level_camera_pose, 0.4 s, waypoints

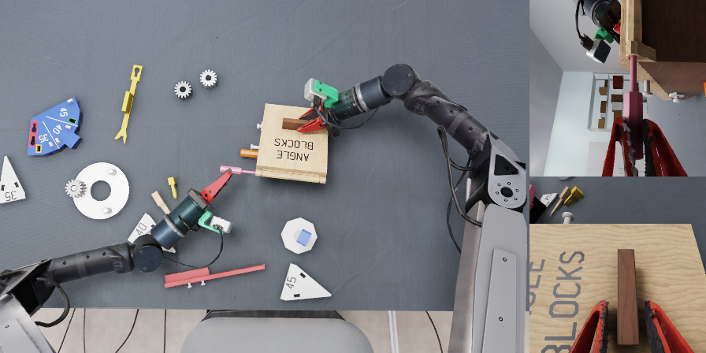R 79 907 222, -79 57 -21, 10 46 88, 23. L -96 881 101, 73 -1 69, 1 100 0, 12. Camera 995, -1 99 11, 100 1 0
R520727306421557479510546588023 L476720275573499569501600500012

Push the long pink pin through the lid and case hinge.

L478720275573500568501600500000
